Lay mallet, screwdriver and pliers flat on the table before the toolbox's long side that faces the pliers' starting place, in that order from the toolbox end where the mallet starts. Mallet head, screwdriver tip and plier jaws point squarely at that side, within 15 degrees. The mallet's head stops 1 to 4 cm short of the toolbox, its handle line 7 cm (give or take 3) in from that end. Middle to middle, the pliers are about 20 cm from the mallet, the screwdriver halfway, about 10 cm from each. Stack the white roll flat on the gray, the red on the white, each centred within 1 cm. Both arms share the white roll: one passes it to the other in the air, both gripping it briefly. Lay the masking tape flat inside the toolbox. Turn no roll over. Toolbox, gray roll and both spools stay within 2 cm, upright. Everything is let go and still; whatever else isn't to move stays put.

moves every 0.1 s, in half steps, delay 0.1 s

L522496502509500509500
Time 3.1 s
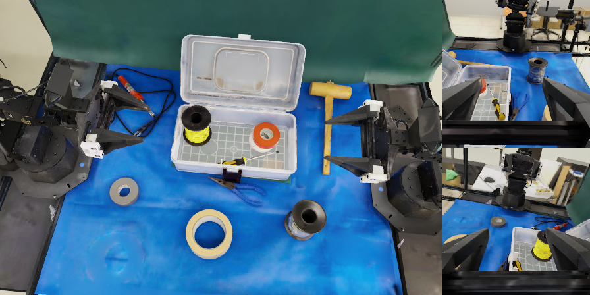C563 R552641325400502505504481598063 L467643334599506492492496400063

L542494505515498519500
L585488514529498538493
L618486523538498549493
L639500534545504561491
L645512537543508565494
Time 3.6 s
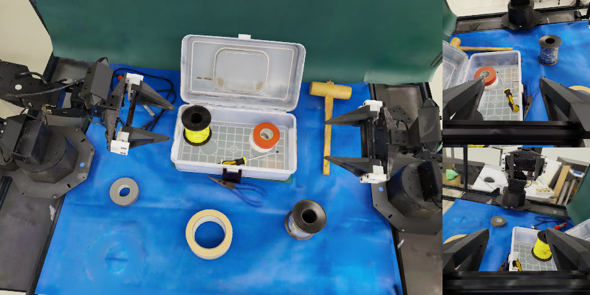C563 R552641325400502505504481598063 L482645336594534496490514401055

L641530542535514566491
L636542544533518564494
L624558551527524564492
L612570554523528564494
L596582557515532561500
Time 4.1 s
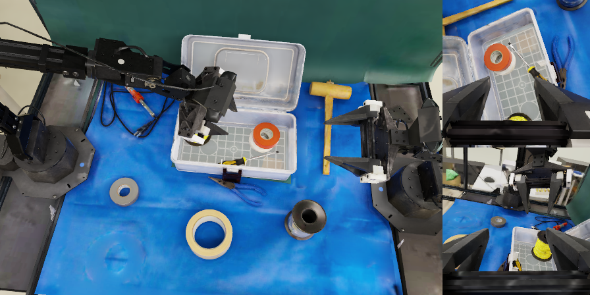C563 R552641325400502505504481598063 L514662346557582500459529414041

L582590558508536560500
L562594558502536556500
L546592555498536552500
L529566544495528538500
L517540535494520527500
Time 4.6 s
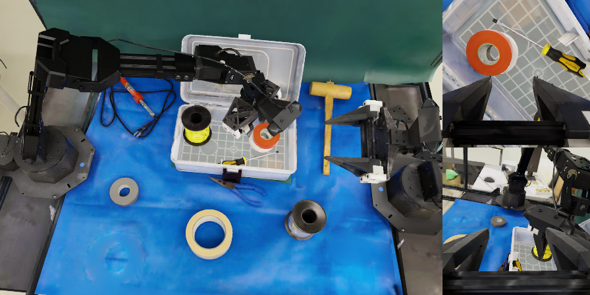C563 R552641325400502505504481598063 L526690357512599492428503431040

L511502517497512508500
L509478507498506498500
L510464503499502492500
L508462501499500492500
L508462503499500492500
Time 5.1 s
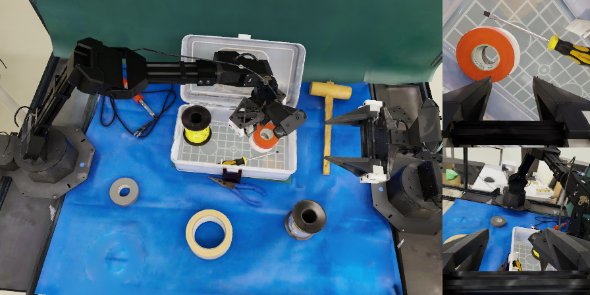C563 R552641325400502505504481598063 L527695359504599490425497434040

L508462503499500492500
L506466502500500494500
L504472502
L504474504
L502482502
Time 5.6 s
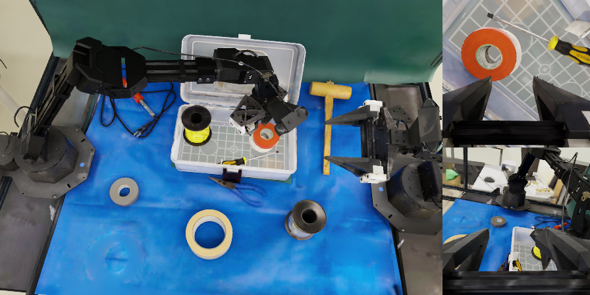C563 R552641325400502505504481598063 L528692359506599489425498434040

L500492498
hold
hold
hold
hold
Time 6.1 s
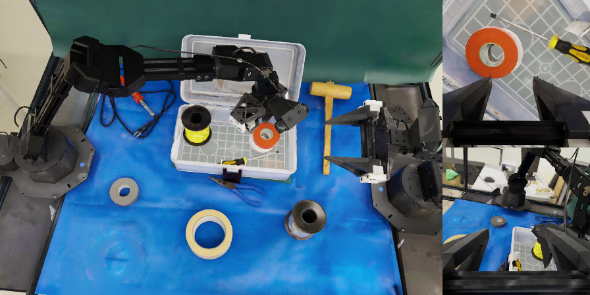C563 R552641325400502505504481598063 L528690359507599490425499434040

hold
R492502501497500488500 L508522495
R482504501494502478500 L517542491
R474500504491504457490 L519564487
R470500504486504441490 L517584483
R484496503483506427486 L513580481
R498492500482508423491 L505574482
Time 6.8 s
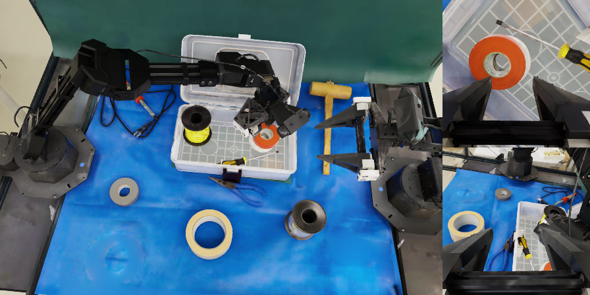C563 R548645325408539505500488599050 L532697359510599490425501434040

R522482498482510419490 L497556486
R540474497484510419494 L493542488498500506500
R560462494484508423500 L493534488498500506500
R572452493487510427500 L491534489498500506500
R564454493490508443500 L491530491498500506500
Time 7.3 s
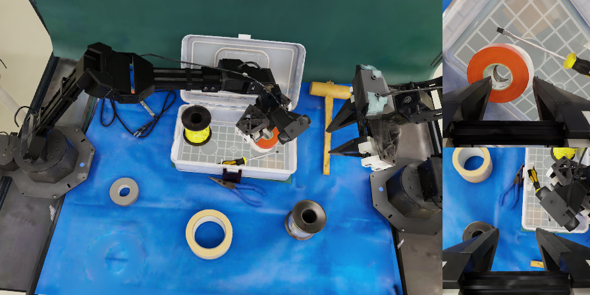C563 R558641324449586502502499600040 L532700358511599490425502434040

R552458496493506458500 L491530489499500508500
R528470498497504480500 L493524490498500506468
R512482499498504494500 L496518494500500504468
R504486502 L498508496500500502481
R500490502 L498508498500500502485
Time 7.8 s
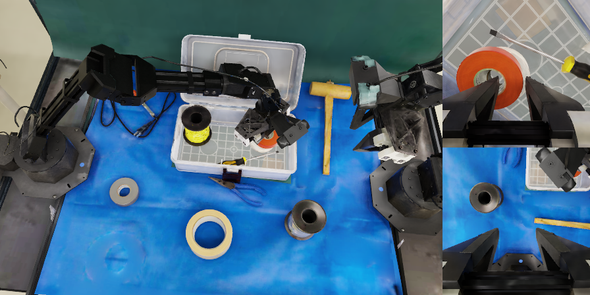C563 R564637323466594500504501600040 L532703357508599490425500434024

R500488502 L498506498500500502485
R498488502 L498506498500500502485
R500490502 L498506500
R500494500 L498506500
L498506500
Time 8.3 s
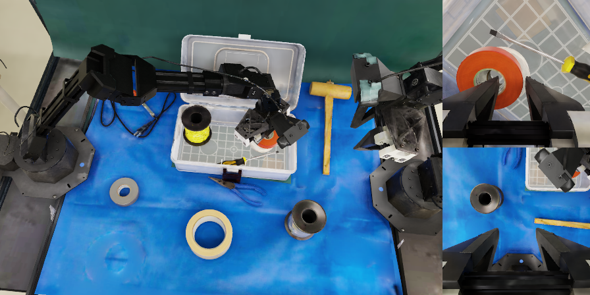C563 R564636323466594500504502600040 L532703357508599490425500434024

L500504498
L498506500
L498504500
L498504500
L498504500
L498504498
L498504500
L498504500
L500484494
L497464488
L497414488500496500490
L503366492500490496490
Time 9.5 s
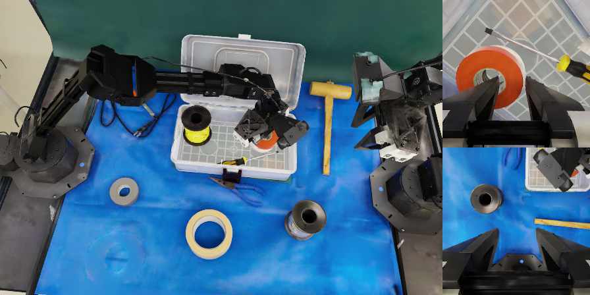C563 R564636323465594500505502600040 L530702355504599490426496433024

L475336494501482490490
L444326496503476488490
R488516507502508500500 L399370489503472490490
R475532516504516500500 L368420484503470492490
R452566530508534497500 L354454479503468492490
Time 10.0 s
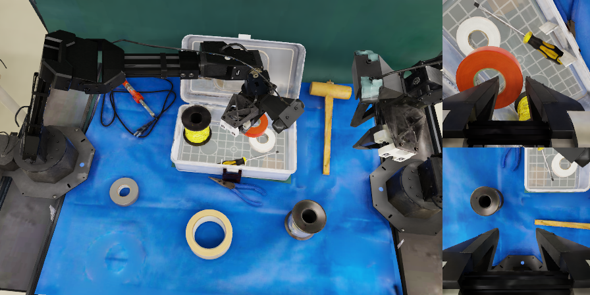C563 R562636325464593502510502599040 L514680352505599491440496420024

R439594539512552495500 L350470477504466494490
R431606541516564495500 L348476477504466494490
R431608541518570493500 L348480479502464494490
R435602541519574491500 L348486479502466496490
R439596541519574487500 L350488479502466496490
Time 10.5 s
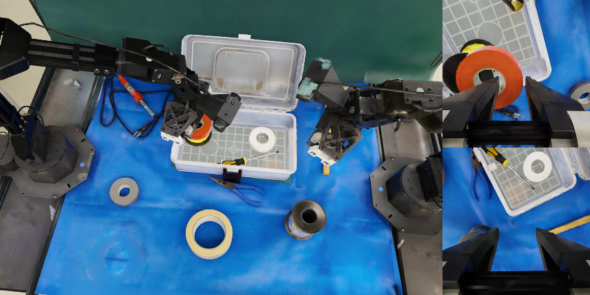C563 R548654333473593524556495583040 L483677347508600495462498407024

R439590541519574485500 L360522480502468498490
R437584541517574487500 L372552483502470498490
R437586541515576485500 L419598490502474498490
R435588543513576483500 L460628497502476498490
R435590549511572483500 L488624501502484500490
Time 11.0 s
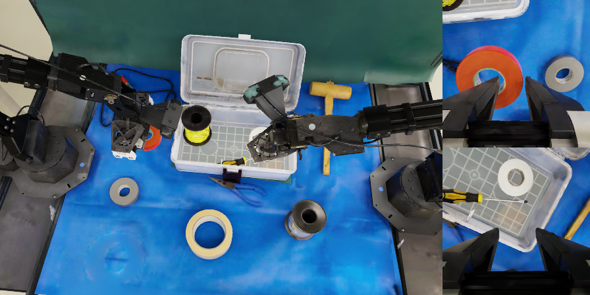C563 R533675341504591541592480534040 L456688343510599498486499401024

R436590551509568483500 L496608502502490500490
R449572540505550488500 L500580504
R462552531503532492500 L500558504
R481524517502516496500 L500532502
R493502509502506498500 L500514502
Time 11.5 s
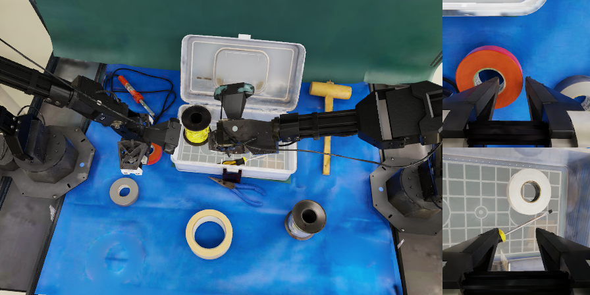C563 R521693349530588538595470495040 L455706343510599499493500400023

R500490504 L500506502
R504490502 L500504504
R504490502 L500504502
R502490502
R504492502
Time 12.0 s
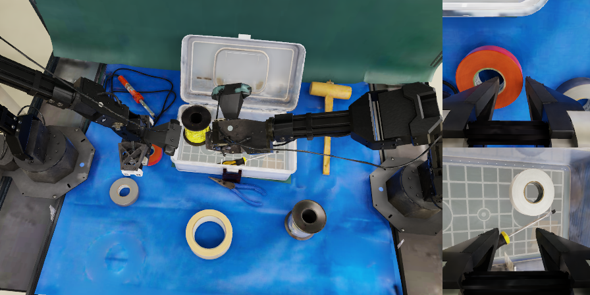C563 R520693350531587537595469493040 L455707343510599499493500400023

R502492502
R500490502
R502492500
R500494500
R500496500
R500496500
hold
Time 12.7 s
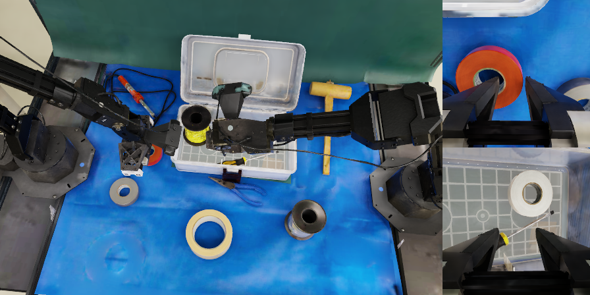C563 R520693350531587538595469492040 L455708343510599499493500400023

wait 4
R505514512
R510526525
R517550547
R525568564
R527570560
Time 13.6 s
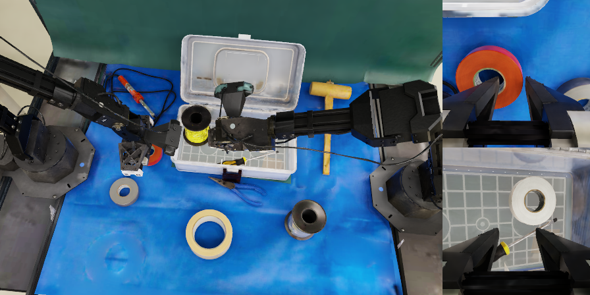C563 R522698356529588538596472492040 L455708343510599499493500400023

R523566544
R520560525
R519554515498498494500
R515540507498498494500
R513530507
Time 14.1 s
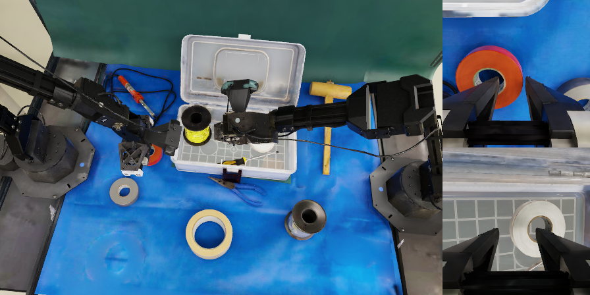C563 R524706362528588538596473492040 L455708343510599499493500400023

R510524505
R510524503500500494500
R510524501500500494500
R510522503500500494500
R506514502
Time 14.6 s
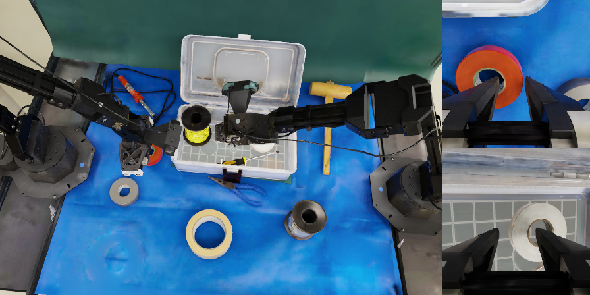C563 R525707363529588538596472492040 L455708343510599499493500400023

R504510502
R502506500500500498469
R502502500500500500469
R500502500500500500482
R502500500498500500485
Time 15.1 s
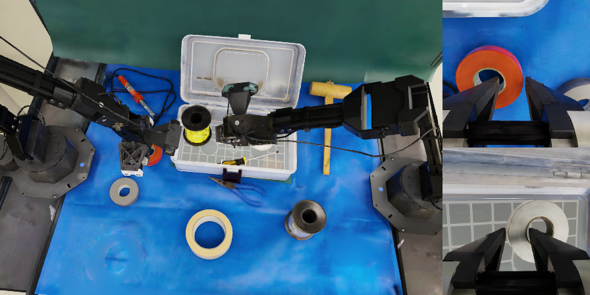C563 R526709363530587538595470492025 L455708343510599499493500400023

R502500500500500500485
R500500500500500500485
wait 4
L500500500500500500514
L500498500500500500511
L500498500500500500508
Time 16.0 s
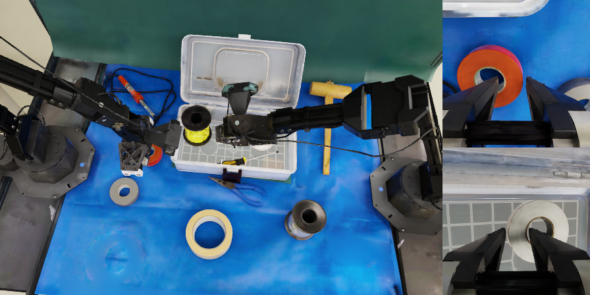C563 R526709363530587538595470492025 L455708343510599499493500400034

hold
L500478502
L498456500
L515422515492504497500
L534398530485510493500
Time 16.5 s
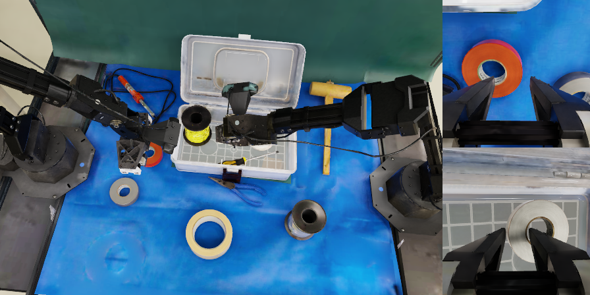C563 R526709363530587538595470492025 L455703343510600499491499400034

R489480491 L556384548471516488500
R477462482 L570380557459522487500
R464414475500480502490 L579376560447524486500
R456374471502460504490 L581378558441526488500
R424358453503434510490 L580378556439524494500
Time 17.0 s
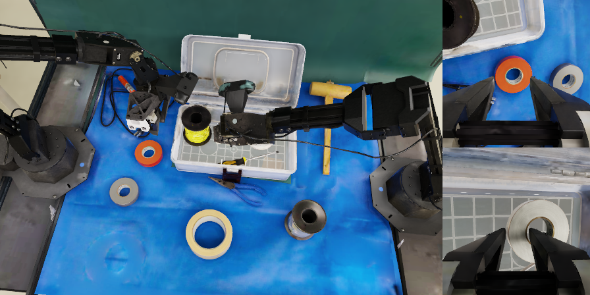C563 R524703361531587539595467498025 L468679354514595470474475407034

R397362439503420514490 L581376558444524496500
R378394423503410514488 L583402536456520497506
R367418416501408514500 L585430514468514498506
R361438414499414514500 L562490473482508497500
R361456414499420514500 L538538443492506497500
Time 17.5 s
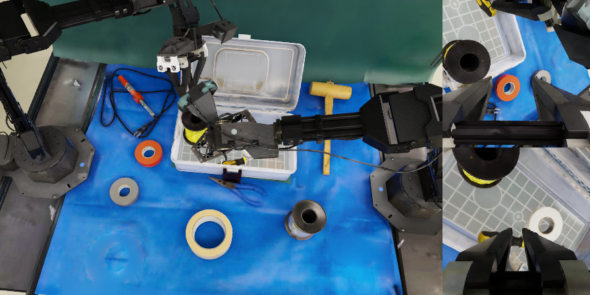C563 R500682345494589546575473561010 L487660362508578438463445425039

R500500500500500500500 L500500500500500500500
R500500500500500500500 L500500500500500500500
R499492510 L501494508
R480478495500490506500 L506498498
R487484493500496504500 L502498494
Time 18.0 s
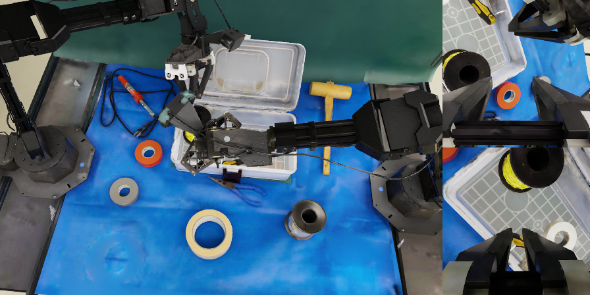C563 R496683343491589545568473568010 L488663360508579439462446425039

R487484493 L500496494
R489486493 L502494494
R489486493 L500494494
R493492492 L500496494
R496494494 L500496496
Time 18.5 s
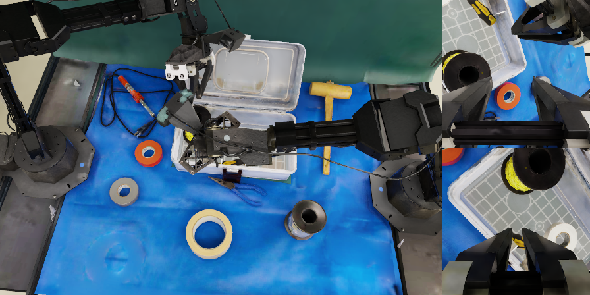C563 R495681342489589544567474569010 L489663360508579439462446425039

R496496496 L500496498
R496498500
hold
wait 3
R523500512500514500507 L480484501
R544502523500526502507 L460468503
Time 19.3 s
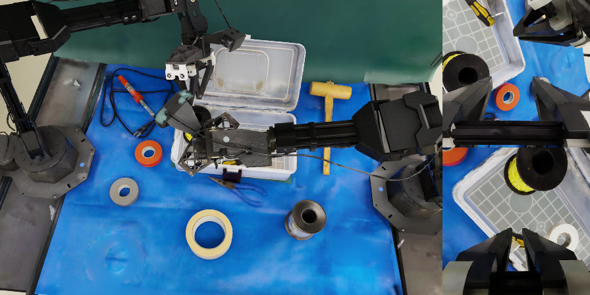C563 R494681342489589545567474569011 L488663359508578438462445425039

R573510537500554500521 L444456506
R588504546498574502517 L441458510
R590520550498586502515 L459474511
R586538546498588502507 L481488509
R560550530498568500500 L492500507
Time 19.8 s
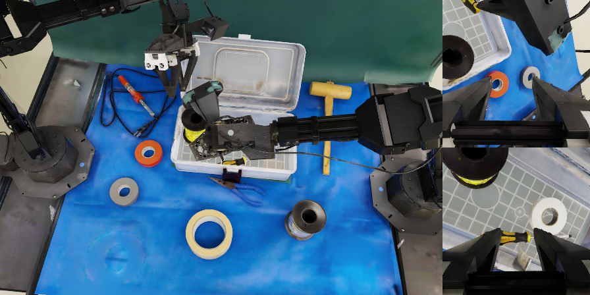C563 R508686348509589545592475531037 L479655359508578438462445426039

R541560517498550496500 L496504506
R525548508498528494500 L497504508
R516526503500512496500 L496502506
R512510503500506498500 L498502506
R512508503
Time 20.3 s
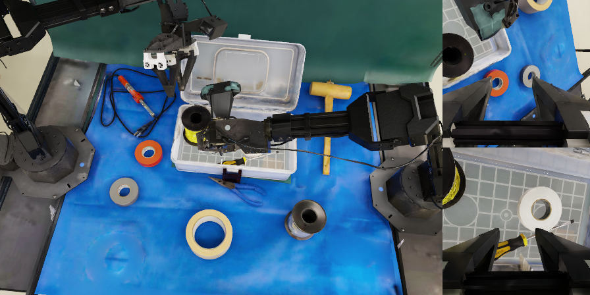C563 R513693351520589540597476506039 L479655360508578438462445426039

R512506503
R512506503
R508504503
R506502504
hold
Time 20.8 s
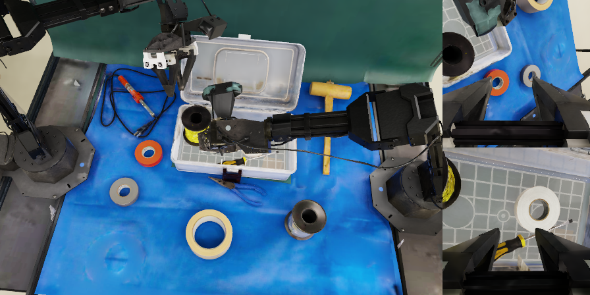C563 R514694351521589540597475504039 L479655360508578438462445425039

hold
hold
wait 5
R507504512
R516512523498500498500
R518536527
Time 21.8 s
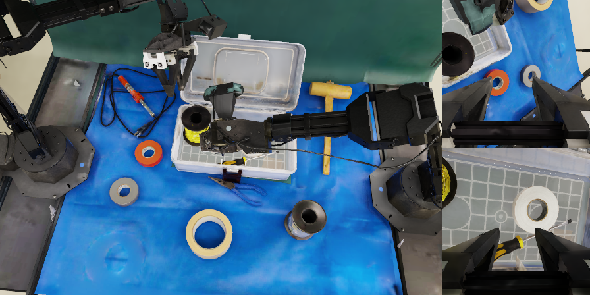C563 R515696352522589539597474504039 L479655360508578438462445425039

R518556527498502498500
R514556521
R511552517
R511544515
R511542515
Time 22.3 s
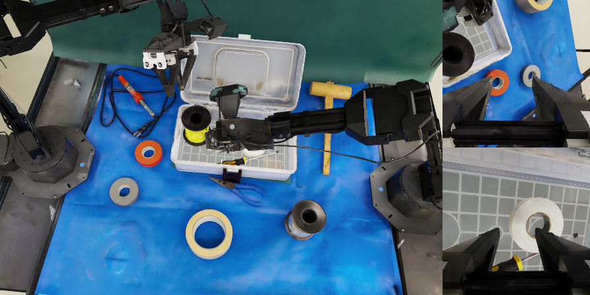C563 R518704356523590538597475503039 L479655360508578438462445425039

R509528511
R504518506
R504512504
R504512502
R504512502
R504510504
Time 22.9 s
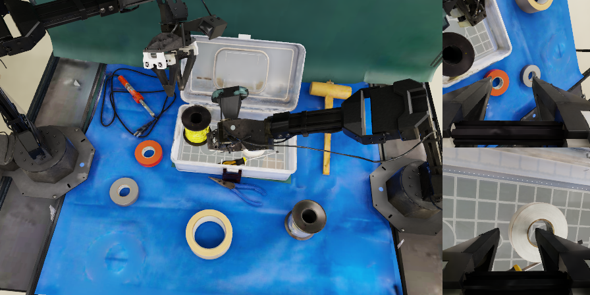C563 R519708358523590538597474503039 L479655360508578438462445425039

R502508502
R502504502
R500502502500500500470
R500500502500500500470
R500500502500500500483
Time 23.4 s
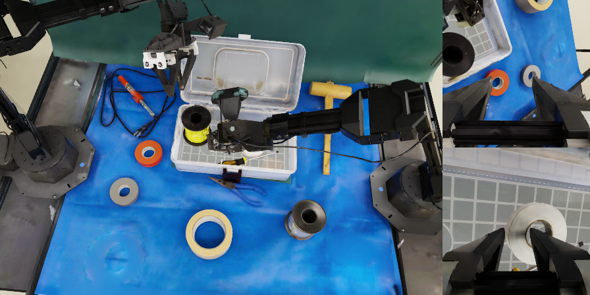C563 R519709358523589538596474503025 L479655360508578438462445425039

R502500500498500500485
R498500500500500500485
R500500500500500500485
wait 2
R500478506
R503458512
R497410512500484500490 L513512515498500498500
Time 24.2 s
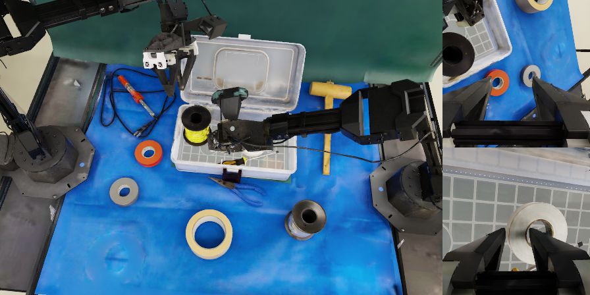C563 R520708359526589538596471503025 L479655360508578438462445425039

R484362507500464506490 L526522530496500496500
R454332495501442510490 L550548552494498494500
R433328485501426510490 L569562565491496491500
R395364468503416510490 L555568532494498494500
R364398452503412510490 L532560496
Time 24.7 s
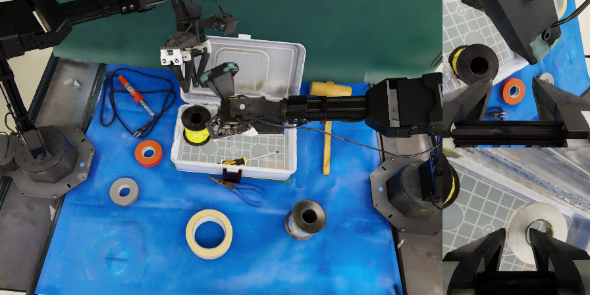C563 R512682359508590543585471544025 L489664369513575436461444427039

R350442445501420510490 L515534481
R350480445500430506490 L505520480
R384504454500452506490 L497512486
R417510468501470508490 L495510488
R452502477498484506490 L495510488
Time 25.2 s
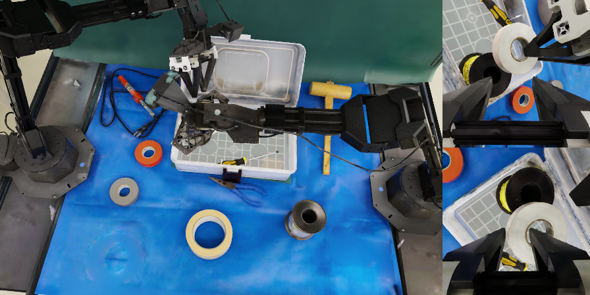C563 R488679352487590542558472577025 L491668368514576436461445426039

R473490486500492506490 L495508490
R485484487500496506490 L497506492
R489482487500496506490 L500504494
R489482487500496506490 L500502496
R487482487500496506490
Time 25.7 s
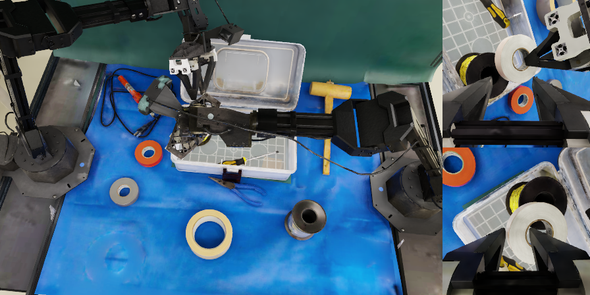C563 R485681351485590541555473579025 L490669367513575435460444427039

R489482489500496506490
R493486492
R498490496
R500490500
R500490500
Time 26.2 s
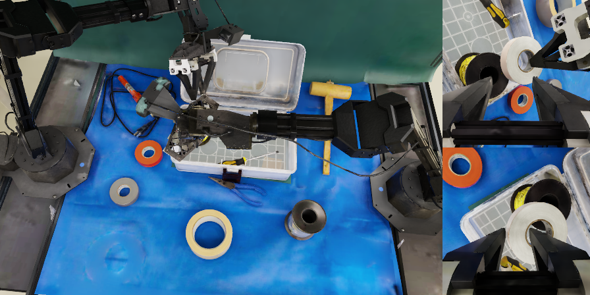C563 R484680349483590541554474580025 L490669367513575435460444427039

R500490502
R500492500
R500492500
R500494500
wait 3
L500512494500486498500
L501526486500474498500
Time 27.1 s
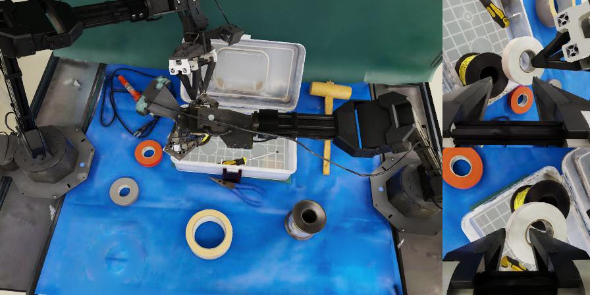C563 R484679349482589541555474580025 L490670367514575435461443427039

L503528480502470496500
L504526476504474496500
L506522477504484498500
L508518475502492498500
L509518479
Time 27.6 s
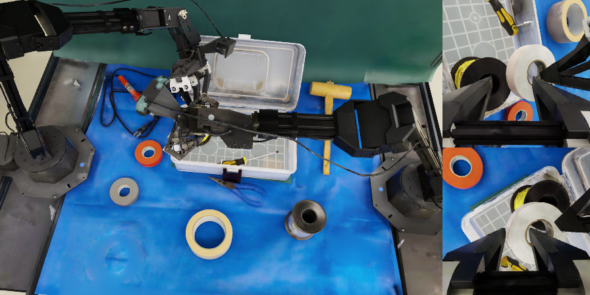C563 R484679349482589541555474580025 L491678362524575438473444422039

L507516481
L505512490
L502504494
hold
hold
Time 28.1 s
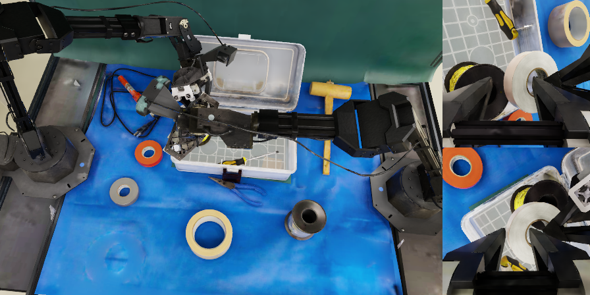C563 R484679349482589541555474580025 L492680360525575439473445421039

hold
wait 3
L498498498500500500473
L498496496500500500473
L500498500502500500483
L500498500502500500484
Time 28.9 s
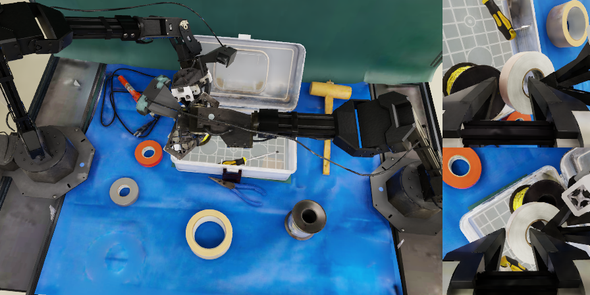C563 R484679350483590541555474580025 L492680359525575438473444421029

L498500500502500500484
hold
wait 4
R500498498500500500514
R500498500500500500506
hold
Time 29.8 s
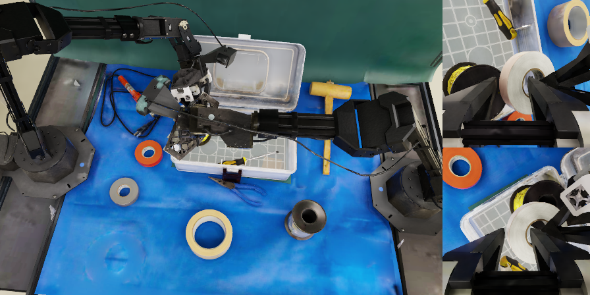C563 R484678349482589541555474580030 L492680360525576440473446421029

R502500504
R506486498
R507470487
R511452465498502500500
R516444447
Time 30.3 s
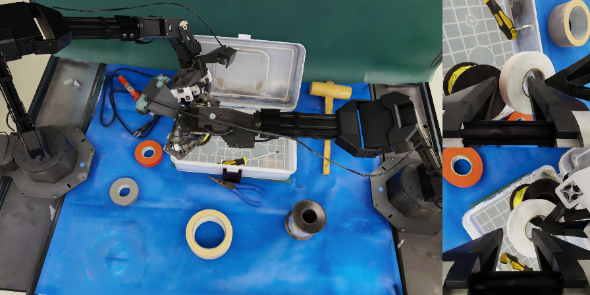C563 R485674347482589541555474580031 L492680359525576439473446421029

R517474408486510499500 L481498489
R519506380476522498500 L466498476
R522534364466530497500 L432498453502502498490
R522548358460532495500 L409500437
R520556364460530495506 L390500422502504498490
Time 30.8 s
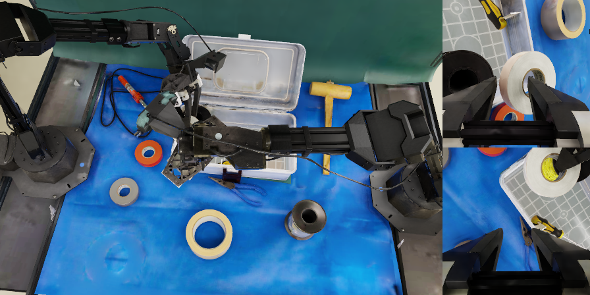C563 R488671322486595526567489574031 L481679353525576440472446421029

R519562376464526495506 L381504414502506500490
R517560402473516494512 L377512413504508500490
R517554427483510493509 L377516415504508500490
R511538463491506493505 L375526413502506502490
R509528487498504494500 L375534415502506502490
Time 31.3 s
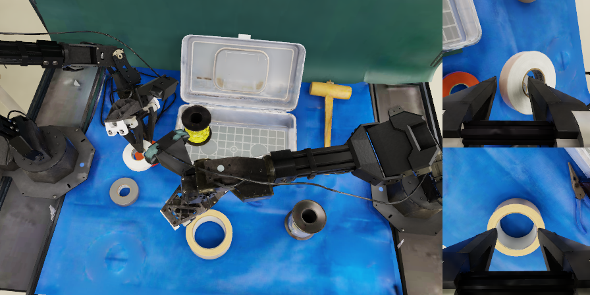C563 R490677302487599510575503566044 L457679335525576440468448421029

R508526501500502494500 L386554422502506502490
R506526504500502494500 L397568429
R506522504500504494500 L432568453
R506520504500504494500 L460564475498502506490
R506518504500502494500 L483542489498500506490
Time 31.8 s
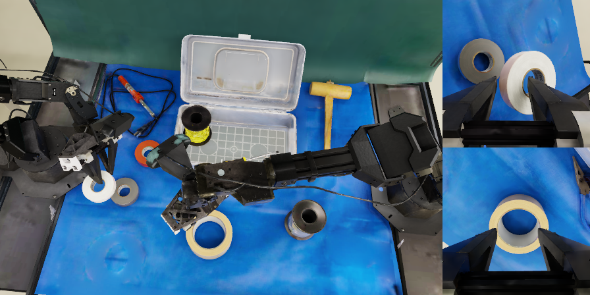C563 R491678301488599509576503565045 L436689321524577441464451421029

R504516504 L492524497498500506490
R502514502 L494514496498500506490
R500512504 L494512498497500508490
R500508502 L494510498499502508490
L494510496497502508490
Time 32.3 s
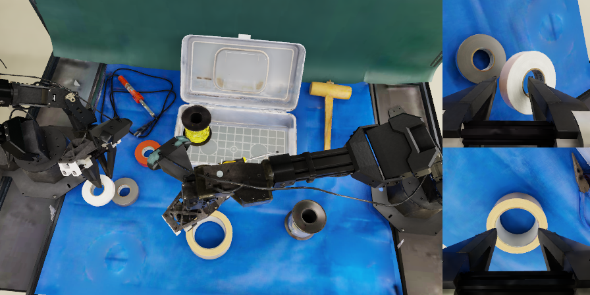C563 R491679301490599509576502565045 L435692320525577442464451420029

L496506498
hold
hold
hold
hold
